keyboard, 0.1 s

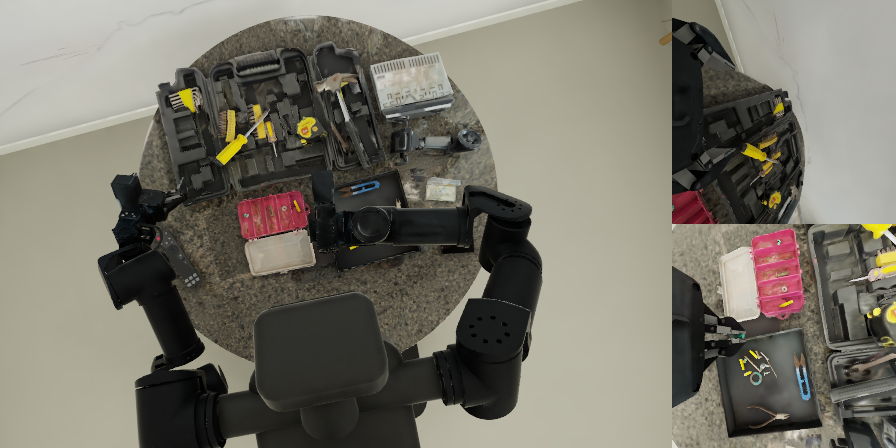R -18 1172 62, -1 100 0, 100 1 8, 8. L -407 1126 196, 9 59 80, 99 -2 -10, 107. Camera 1270, 0 100 7, 100 0 0

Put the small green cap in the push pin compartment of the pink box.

R> a14 w2 q1 j1 x8
